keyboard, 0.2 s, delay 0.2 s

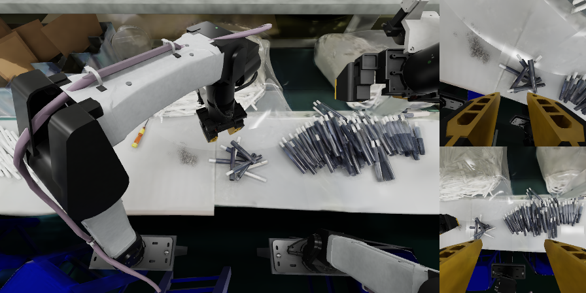R 272 254 250, -1 88 48, 100 2 -1, 94. L 2 427 271, 2 100 -1, 91 -1 41, 39. Camera 573, -1 88 48, 100 1 0

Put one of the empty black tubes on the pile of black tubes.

L> d6 f16 q1 x6
